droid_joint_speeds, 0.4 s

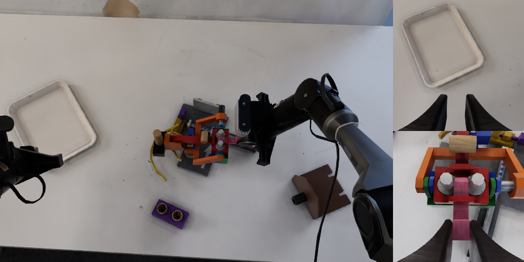R joints 10 108 -74 37 58 -95, 340 -87 120, 0 52 -86, 100 0 0, 15. L joints 7 49 -46 -1 54 0, 228 331 247, 58 12 -81, 17 -99 -3, 17. Camera -1 -14 873, 43 4 -90, 6 -100 -2

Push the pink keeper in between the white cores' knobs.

[0.05, 0.01, -0.02, 0.00, -0.01, 0.05, 0.89, 0.00, 0.00, 0.00, 0.00, 0.00, 0.00, 0.83]
